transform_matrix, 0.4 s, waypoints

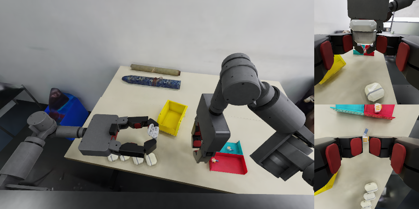R 443 -166 790, 0 3 -100, -100 -1 0, 3. L 451 16 901, -5 -100 0, -100 5 0, 35. Base. Camera 138 0 1439, 67 2 -74, 2 -100 -1
right matrix: 0.014 -1.000 -0.003 0.443 -1.000 -0.014 0.025 -0.166 -0.025 0.003 -1.000 0.790; gripper: 0.003
left matrix: 0.000 -0.999 -0.053 0.451 -0.003 0.053 -0.999 0.016 1.000 0.000 -0.003 0.901; gripper: 0.035
base: 0.000 0.000 0.000

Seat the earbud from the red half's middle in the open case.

right matrix: 0.000 -1.000 0.013 0.460 -0.880 0.006 0.474 -0.153 -0.474 -0.011 -0.880 0.890; gripper: 0.000
left matrix: 0.002 -0.999 -0.053 0.451 -0.003 0.053 -0.999 0.015 1.000 0.002 -0.003 0.901; gripper: 0.025
base: 0.000 0.000 0.001
